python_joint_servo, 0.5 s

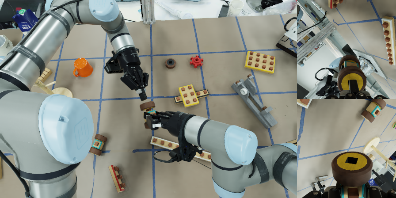R joints 102 -88 144 -193 -56 -165, 395 1 200, 46 67 -58, -37 74 56, 32. L joints -100 -137 -55 -148 61 -57, 456 23 217, -90 -33 -30, 44 -56 -70, 0. Camera 177 -20 802, 42 4 -91, -2 -100 -5
right.servo_j([1.779, -1.534, 2.509, -3.369, -0.982, -2.888])
right.gripper.move(0.032)
left.servo_j([-1.750, -2.393, -0.952, -2.580, 1.062, -0.997])
left.gripper.move(0.000)

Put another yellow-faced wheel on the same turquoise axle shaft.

right.gripper.move(0.001)
left.servo_j([-1.788, -2.398, -0.903, -2.561, 1.115, -1.035])
